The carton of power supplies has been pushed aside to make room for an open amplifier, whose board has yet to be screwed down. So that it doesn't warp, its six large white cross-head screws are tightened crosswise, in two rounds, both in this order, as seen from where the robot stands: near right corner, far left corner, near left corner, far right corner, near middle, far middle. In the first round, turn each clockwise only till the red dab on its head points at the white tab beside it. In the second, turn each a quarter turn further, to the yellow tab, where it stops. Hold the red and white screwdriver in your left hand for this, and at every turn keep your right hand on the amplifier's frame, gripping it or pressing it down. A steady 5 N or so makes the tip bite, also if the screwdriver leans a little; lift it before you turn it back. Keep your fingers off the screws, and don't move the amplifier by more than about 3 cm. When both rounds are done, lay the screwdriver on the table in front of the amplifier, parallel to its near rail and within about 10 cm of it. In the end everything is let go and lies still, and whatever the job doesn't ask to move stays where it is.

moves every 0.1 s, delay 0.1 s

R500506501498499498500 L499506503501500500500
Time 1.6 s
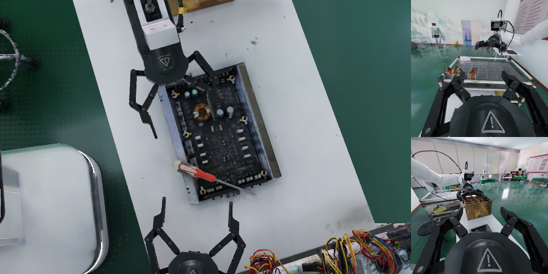C580 R498701267507508599600502493100e443702156 L494709288529514405405494470099e413697386

R500513501497497497500 L499511505503500500500
R500528503493494493493 L498526511506499501500
R499539505490492490493e525492510 L497536516508499500500
R499549506487489487488e530488513 L495548522510499501500
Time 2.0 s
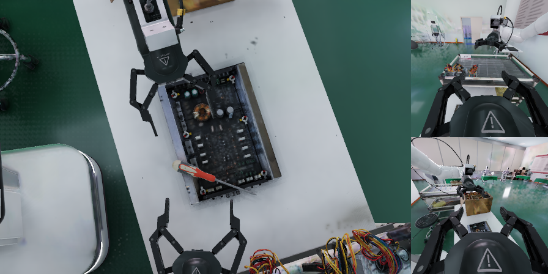C580 R499709267503514599600493498096e448701158 L493715291530518406405497469099e412697387

R500556505485488486491 L495552524511499501500
R500557507484487485488 L494555525512498501500e492492505
R499558507484487485492 L494555525512498501500e492492505
R499558507485487486488 L495555526512498502500
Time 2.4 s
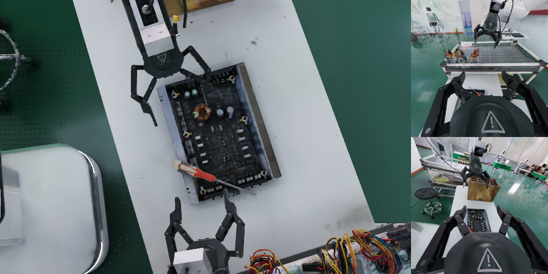C580 R499732269492536593595474518083e459697165 L491736300531533411405502468099e409696388

R499559507485487486492e519490514 L496555526512498502500
R499558507485487485488e516490511 L495555526512498501500
R503557506485488484492 L494556526512499501500
R503558506484488484488 L495550524510499501500
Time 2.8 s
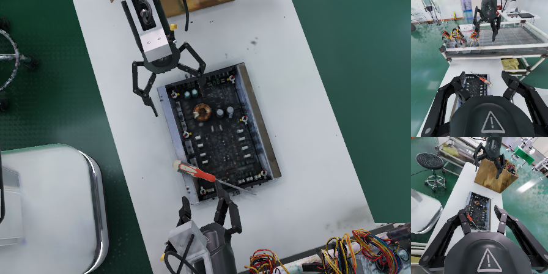C580 R499756271486558581583462542070e467695171 L489758310532547418406507467099e407695388

R502558507484488484492 L496543520509499501500
R502557507485488484488 L497530513506499501500
R502558507485487484492 L498519508504499500500
R501559506485487485488 L499509503
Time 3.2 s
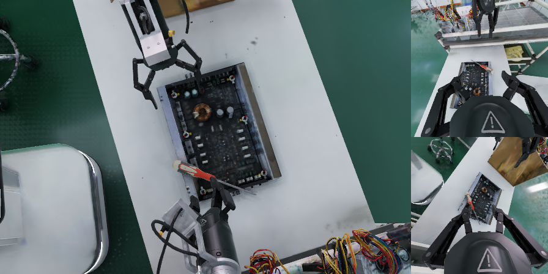C580 R500780273489577563565458563056e470697178 L488773317533556424406510467099e406697387

R501558508485487484492 L499503501
R501552507487488486490 L501500502
R501544508489489487494 L501500502
R502531505492493491494
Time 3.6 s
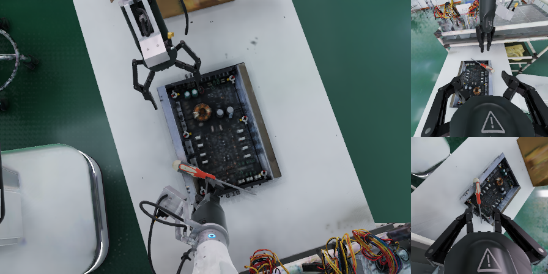C580 R501802274497590544545462581044e472702187 L488774317533557425406510466099e405697387

R499520506495494494500e503503514
R502508503497497497500e503498506
R501501502
R502499501
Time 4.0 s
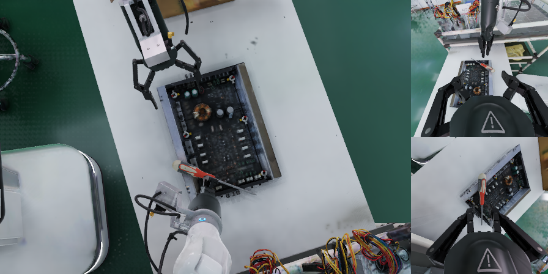C580 R501809276500592538536464586040e473704192 L488774317533557425406510466099e405697387

hold
hold
R500505502
R500510505
R499520510501499500492
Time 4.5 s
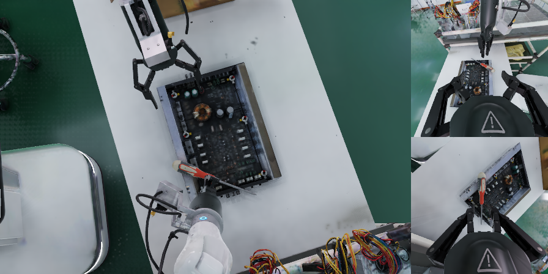C580 R501811276501593538537465586040e473705194 L488774318533557425406510466099e406697387

R499526514501499500492
R498529514500500501494
R499527515
R499521513
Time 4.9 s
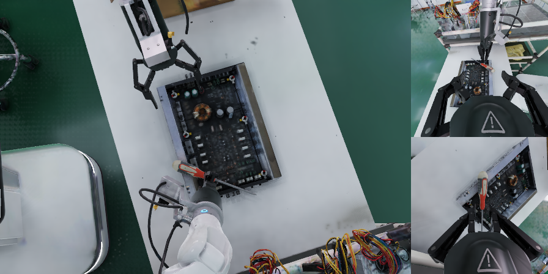C580 R501821280500593538536465586032e472709199 L488774318533557425406510466099e406697387

R498517510
R500510507
R499506504
R500502503
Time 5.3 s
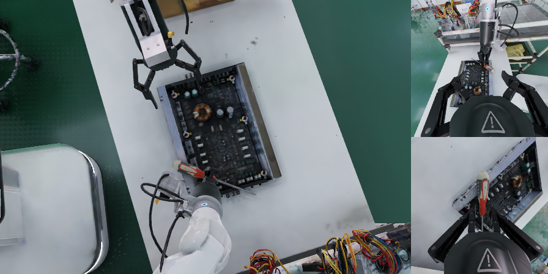C580 R501827283500593538536465586032e471712204 L488774318533557425406510466099e406697387

R500502501
hold
hold
hold
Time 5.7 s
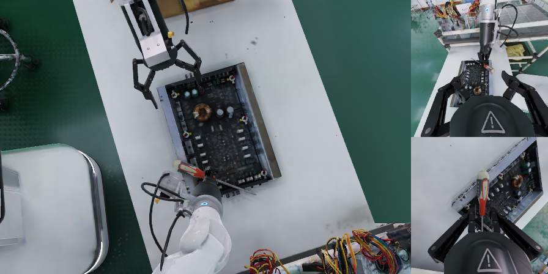C580 R501827283500592538536465586032e471712205 L488774318533557425406510466099e406697387

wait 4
R500500501500500500468
R500500501500500500468
R500500500500500500479
R500500499500500500479
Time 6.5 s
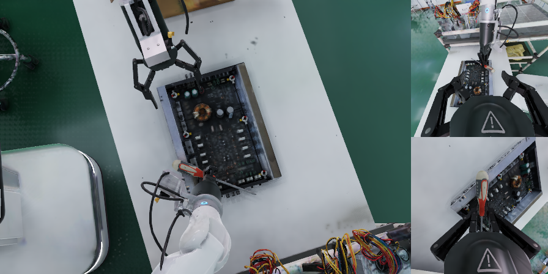C580 R501827284500592538536464586021e471712205 L488774318533557425406510466099e406697387

R500500499500500500480
R500494499
R500488499
R502475499
R503466499
R503464499501503502490
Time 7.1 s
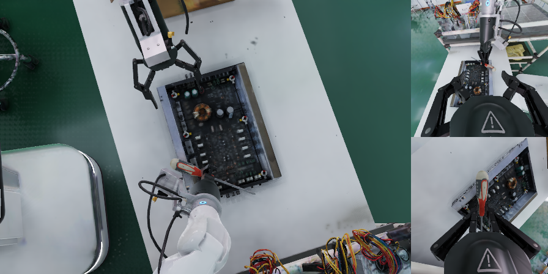C580 R500821284499592538536464586021e472710203 L488774318533557425406510466099e406697387

R502466499502506504490
R501476502503511508490
R501486504504514511490
R499490506504517513490
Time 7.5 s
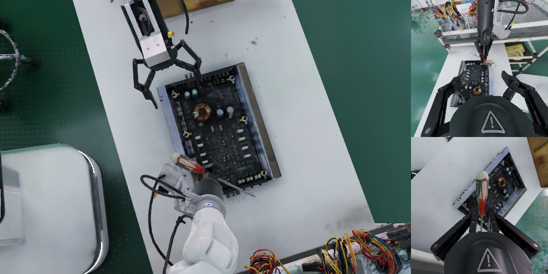C580 R500810285496591542549465580021e474705200 L488774318533557425406510466099e406697387

R498488510505518514490
R498483514506518514490
R497480516506518515490e504493498
R497477516506518515490e504492497
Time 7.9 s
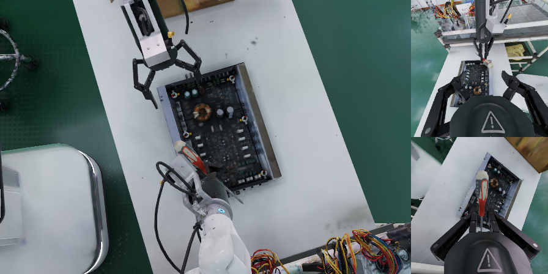C580 R499805288490586549574473562021e475705199 L488774318533557425406510466099e406697387

R500477514505518514490
R499479513505516512490
R499481512504513510490
R499487508503509507490
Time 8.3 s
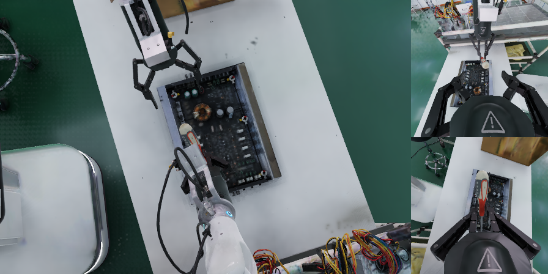C580 R498797294487580558590485541021e475703198 L488774318533557425406510466099e406697387

R499491506502506505490
R500495502501503503490
R501497501
R501498501
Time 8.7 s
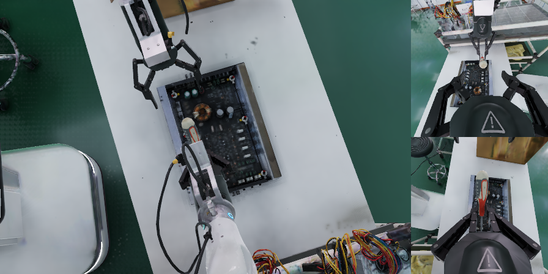C580 R497794295486578561594491534021e475703197 L488774318533557425406510466099e406697387

R501497502
R501497502
R501498502
R501498502
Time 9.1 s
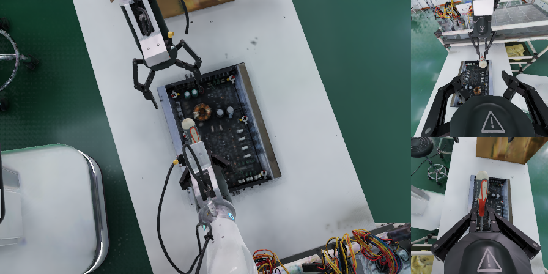C580 R498794295486578561594491534021e475703197 L488774318533557425406510466099e406697387

R500499501
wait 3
L502504494500500500490
L505508488500500500490
L508516475500500500472
L511521468500501501477
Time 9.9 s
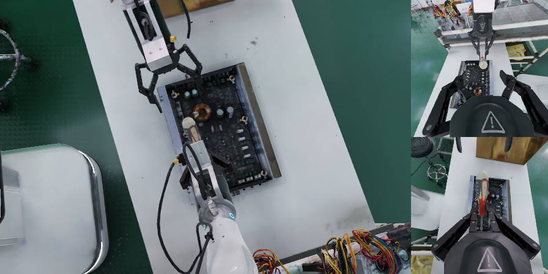C580 R498794296486578561594490534021e475703197 L490777315534557425407510466088e406699386

L511522466499501500469
L513519470499500499481
L508516478500500500483
L505511484500500501491
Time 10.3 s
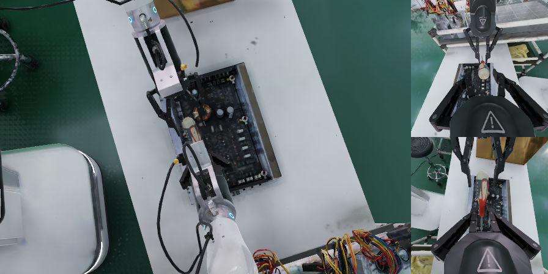C580 R498794296486578561594490534021e475703197 L494785304533557425406510466054e410705382

L504504492500500500460
L501501496500500500460
L500500498500500500462
L500499498499500500472
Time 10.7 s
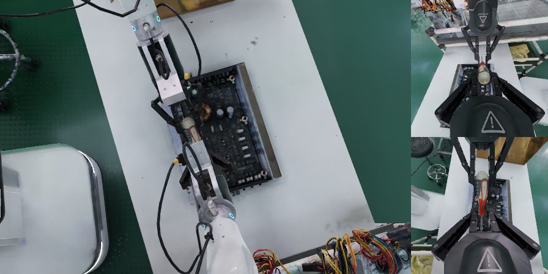C580 R498794296486578561594490534021e475703197 L495787301533558425406510466028e411707380

L500499498499500500472
L500500498500500500472
L500500498
hold
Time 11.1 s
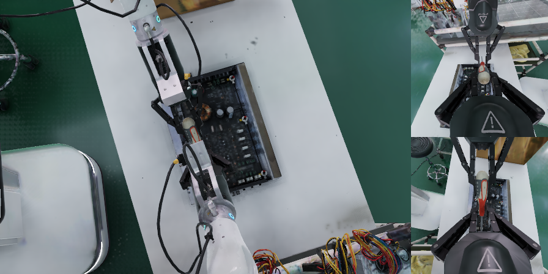C580 R498794296486578561594490534021e475703197 L495787301533558425406510466028e411707380

hold
hold
R500500501500500500529
R500500501500500500529
R500500501500500499525
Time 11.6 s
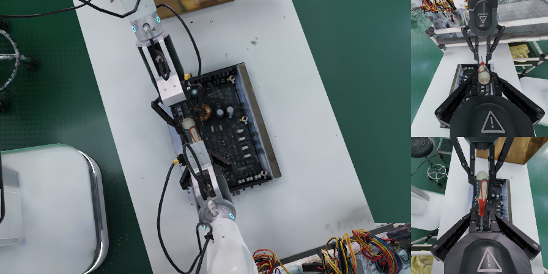C580 R498794296486578561594491534032e475703197 L495787301533558425406510466028e411707380

R501501499500500499508
R501502497
R501502497
hold
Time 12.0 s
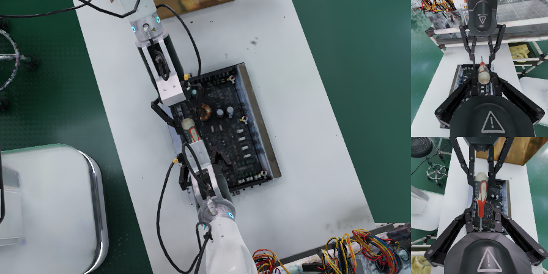C580 R498794296486578561594490534048e475703197 L495787301533557425406510466028e411707380

hold
R500495495
R501490491
R504483483500498499500 L499499501500500505490
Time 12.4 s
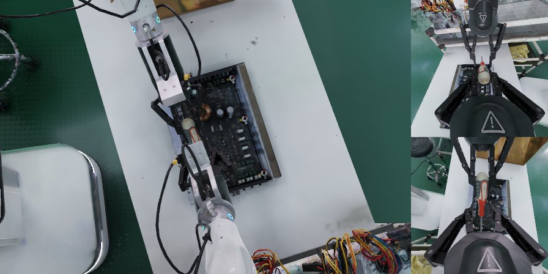C580 R498793295486578561594490534048e475703196 L495787301533557425406510466028e412707380

R505479478500497498500 L499498502500500510490
R503486474500492494493 L500494504502496513490
R500497472500487491493 L498492504504493517490
R496510473499483489486 L496490505506491518490
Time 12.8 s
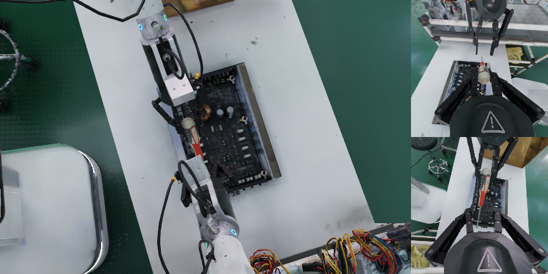C580 R498787286486579559589484543045e475699190 L494785301526563427408494462028e417703381

R496517475499481488490 L499488507506489519490
R494523476499480487485 L500489506506489519490
R493525475498480487489 L502489506506489519490
R494524478499480487485 L503489502506489517490
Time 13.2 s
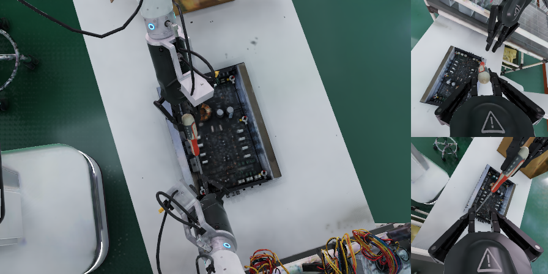C580 R496794276485583554569470566029e474700187 L493781303517575436422471445028e425695383

R495522480499480486490 L504489501507488517490
R496523486499481486489 L506492498507487515490
R497523492499480486493 L508494494507487514490
R498522499499480487493 L507499489507486514490
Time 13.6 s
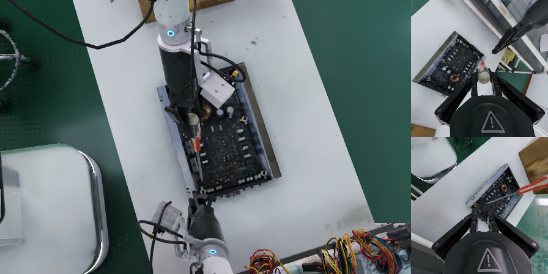C580 R494804269486586548539460583014e471702185 L494778303509584446444460428028e438689379

R499521505499479486500 L508501486508484513490
R498520508500479486500 L508504485509484512490
R497521508500479486500 L509504485509484511490
R498521506499481487500 L511506486509482511490e534483470
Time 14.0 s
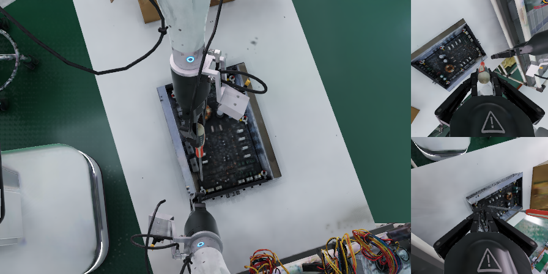C580 R494814269491590543500457590008e469706187 L498779297503591459476461411028e453684369

R498520508499482488500 L511507487510482511490e534480465
R500520508500486491492 L511506489509483510490
R499520507500491494492 L510505490508485508490
R500519505500496497500 L506505495508488505490
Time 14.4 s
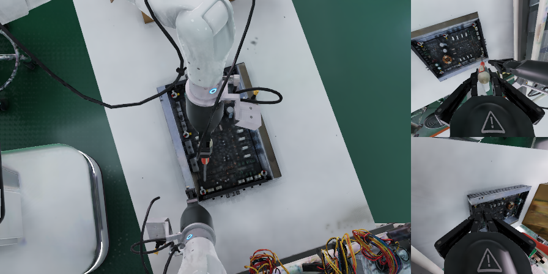C580 R494822271495591540476459588000e468709190 L501782293498596471506472404028e464679357

R499517505 L503502496507492501490e512485483
R499512503 L501501499504497500490e506485494
R497509502
R497505501
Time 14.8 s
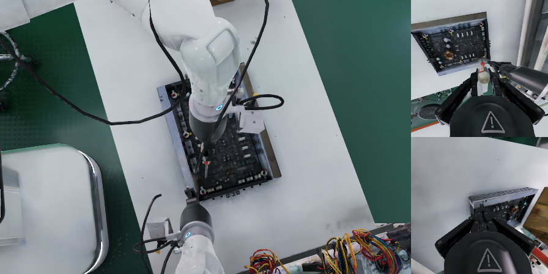C580 R494827271495591540475460588000e467712192 L502783292499597477512478403028e467675351

R497503501
R497502501
R497502501
R497502501
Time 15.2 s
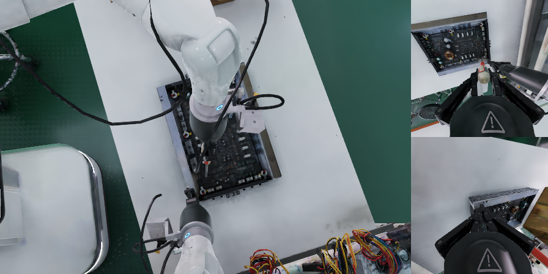C580 R493828272495591541475460588000e466712192 L502783292499597477512478403028e468675351

R497502501
R497502500
R497502500
R497502501
R497502501
R497502500
R497502500
R497502501
R497502501
R497502500
R497502500 L499501497
R497502500 L498502494
R497502500 L496505489
R497502500 L495508487
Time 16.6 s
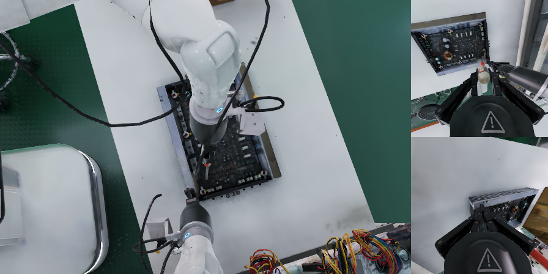C580 R493828272495591541475459588000e466712192 L502783290499597477513478403028e468675350

R497503500 L494511486
R497503500 L495512486e503501492
R497503500 L496512490e503501493
R497503500 L498510493
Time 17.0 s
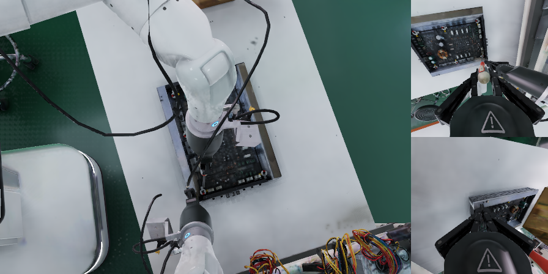C580 R493828272495591541475459588000e466712192 L500787285499597477513478403028e469677347

R496503500 L499508497
R496503500 L499506499
R496503499 L501504500
R496504499 L501503500
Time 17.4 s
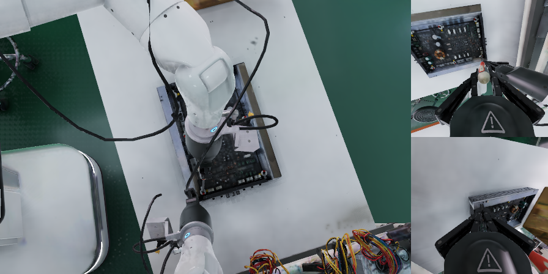C580 R494828272495591541475459588000e466712191 L500789284499597477512478403028e469678346

R496504499 L500503500
R496504499 L499503500
R496504499 L498504500
R496504499 L498504500
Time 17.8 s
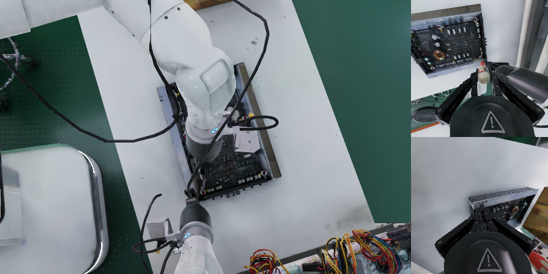C580 R494828272495591541475459588000e466712191 L500790283499597477512478403028e469678346

R496504499 L498504500
R496504499 L499504500
R496504499 L499504499
R496504499 L500504499
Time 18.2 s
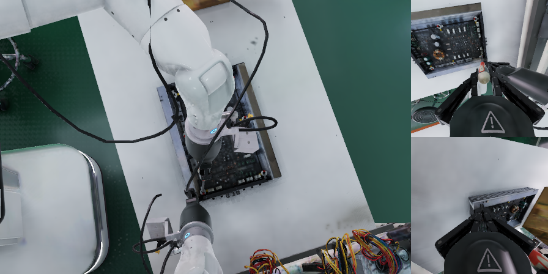C580 R494828272495591541475459588000e466712191 L499791283499597477512478403028e469679346

R496504499 L500503500
R496504499e502498500 L500502500
R496504499e502498500 L499502500
R496504497 L499502500
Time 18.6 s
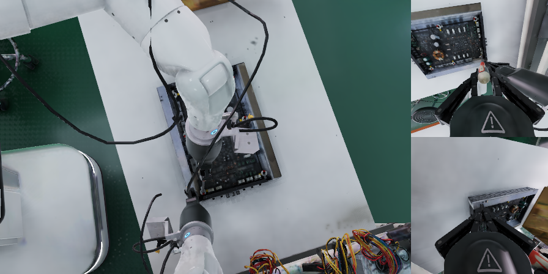C580 R494828272496591541475459588000e467712191 L500792283499597477513478403028e469679345

R496504497 L499502500
R496504498 L499502500
R496504498 L499502500
R496504497 L499502500
R496504497 L499502500
R496504497 L499502500
R496504498 L499502500
R496504498 L498502500
R496504497 L498502500
R496503498 L497503500
R496503498 L495503501
R496503498 L495503501500506499490
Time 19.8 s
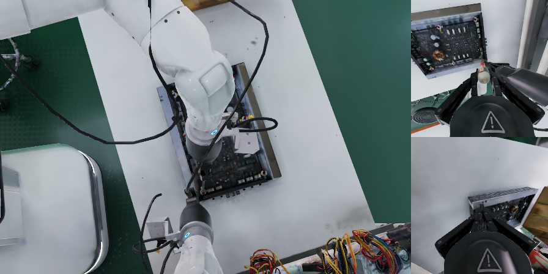C580 R494828272496591541475459588000e467711191 L500792283499597477512478403028e469679346

R496503498 L496503501500513497490
R496503498 L496503501500526494490
R496503498 L497504502500537492490
R496503498 L497504502500541491490
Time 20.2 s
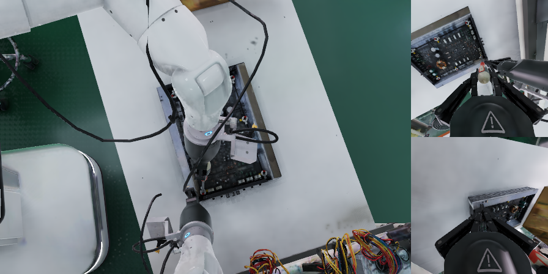C580 R494828272496591541475459588000e467711191 L500792283500597477482478404028e469679346

R496503498 L497504502500543491490
R496503498 L496503502500544491490
R496503498 L496504502501543491490
R496503498 L497504502501543491490
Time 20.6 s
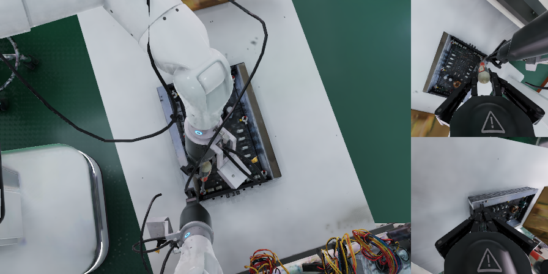C580 R494828272496591541475459588000e467711191 L500792283500597477424485436028e469679346

R496503498 L497504503501544491490
R496503498 L497504504500544491490
R496503498 L497504504501544490490
R496503498 L497504504501543490490
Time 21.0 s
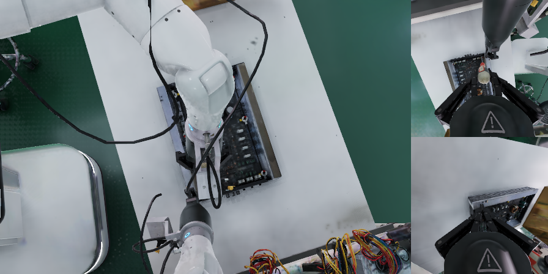C580 R494828272496591541475459588000e467711191 L500792282499597476400499498028e469679346

R496503498 L498504504501544490490
R496503498 L498504504500543490490
R496503498 L499504504500543490490
R496503498 L499504503501543490490
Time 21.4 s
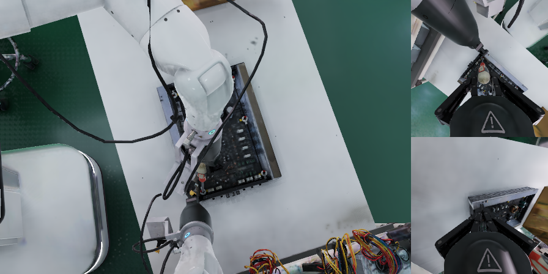C580 R494828272496591541475459588000e467711191 L499792282499597476421514560028e469678346

R496503498 L499504503501543490490
R496503498 L499504502500542490490
R496503498 L499504502500540491490
R496503498 L498504501500529494490
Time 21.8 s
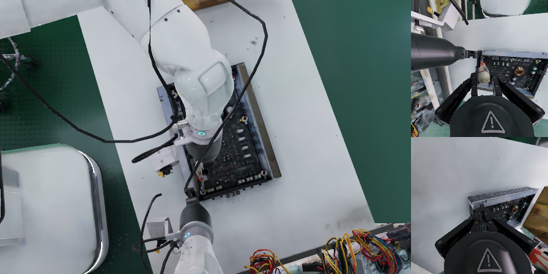C580 R494828272496591541475459588000e467711191 L500792283499597477475522594028e469678346

R496503498 L497504500500518496490
R496503498 L498501500500509499490
R496503498 L500499500
R496503498 L500491503501496501490
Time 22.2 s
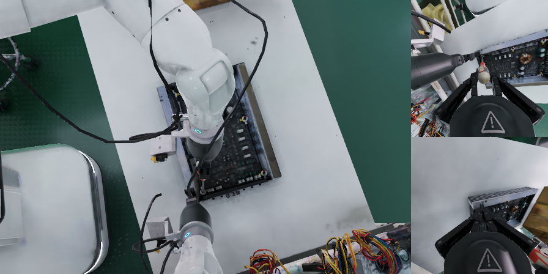C580 R494828272496591541475459588000e467711191 L500792283499597477499523597028e469678346

R496503498e503497500 L500482506501492502490
R496503498e503496500 L502476514502482504490
R496503498 L504474522503473505490
R496503498 L507480533504465506490
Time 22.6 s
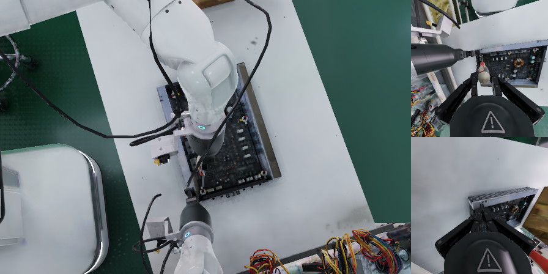C580 R494828272496591541475459588000e468710191 L501785286499598479479520596028e469673347

R496503498 L510486542504460507490
R496503498 L512492550505457507490
R496503498 L512495552505455506490
R496503498 L511496553505455505490
